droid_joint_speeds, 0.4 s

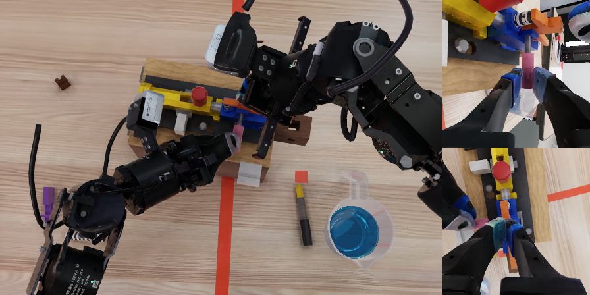R joints 61 30 -67 81 64 29 -64, 345 -15 208, 14 46 -88, 96 -28 1, 0. L joints 2 -11 13 95 -71 2 46, 298 -2 169, 52 -76 -39, -6 -49 87, 11. Camera 128 1 819, 24 1 -97, 6 -100 0

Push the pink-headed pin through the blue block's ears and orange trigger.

[0.00, 0.00, 0.00, 0.00, 0.00, 0.00, 0.00, 1.00, -0.06, 0.02, 0.01, -0.06, 0.01, 0.01, 0.00, 1.00]
